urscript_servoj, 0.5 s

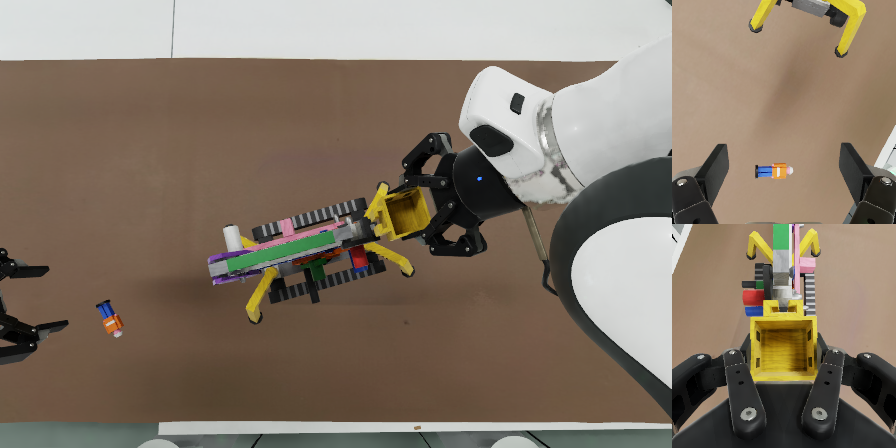R joints 22 5 -4 -98 31 104 -93, 527 -90 304, -14 49 -86, 96 27 -1, 57. L joints 12 -27 -7 -132 -23 103 74, 417 390 260, 2 -33 -94, -85 -50 16, 83. Camera 462 0 748, 11 0 -99, 0 -100 0
servoj([0.3895, 0.0843, -0.0703, -1.7021, 0.5443, 1.8120, -1.6184]) # right
rq_move(90) # right
servoj([0.2162, -0.4716, -0.1265, -2.3106, -0.4082, 1.7999, 1.2961]) # left
rq_move(13) # left

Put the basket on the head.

servoj([0.3872, 0.0701, -0.0675, -1.7531, 0.5602, 1.8524, -1.6420]) # right
rq_move(206) # right
rq_move(14) # left
